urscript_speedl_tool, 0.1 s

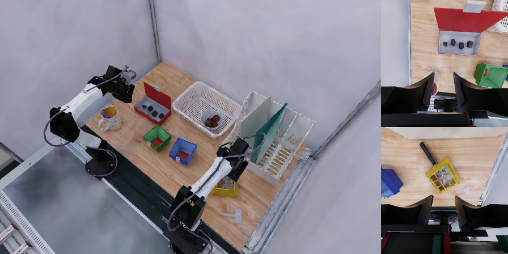R 172 1072 448, 21 94 26, 78 0 -63, 59. L -345 1037 872, 31 80 52, 84 3 -54, 47. Camera 1235, 0 84 55, 100 0 0

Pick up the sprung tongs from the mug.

speedl(in_tool([0.000, 0.000, 0.000, 0.00, 0.00, 0.00]), a=5) # right
rq_move(75) # right
speedl(in_tool([-0.089, -0.061, -0.050, -0.01, -0.45, 0.03]), a=5) # left
rq_move(114) # left
